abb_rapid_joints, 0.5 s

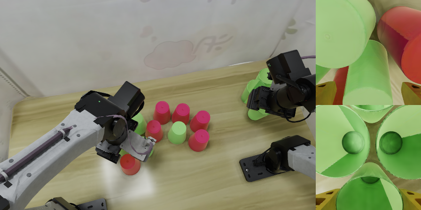R joints 3 52 36 -61 7 32, 164 -322 81, 22 -11 -97, -50 -86 -2, 58. L joints -48 87 57 -61 0 82, 167 126 74, 0 0 -100, -77 64 0, 69. Camera -5 61 713, 37 -10 -92, -25 -97 0
T_ROB_R: MoveAbsJ [2.7,52.1,35.7,-60.9,7.4,32.2], vmax, fine, tool0;
T_ROB_R: g_MoveTo 58.2;
T_ROB_L: MoveAbsJ [-47.7,86.6,57.3,-60.8,0.4,82.3], vmax, fine, tool0;
T_ROB_L: g_MoveTo 68.9;

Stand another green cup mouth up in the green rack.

T_ROB_R: MoveAbsJ [2.5,51.7,37.1,-61.6,7.0,31.7], vmax, fine, tool0;
T_ROB_R: g_MoveTo 77.9;
T_ROB_L: MoveAbsJ [-47.8,86.3,58.4,-60.9,0.5,82.2], vmax, fine, tool0;
T_ROB_L: g_MoveTo 35.4;
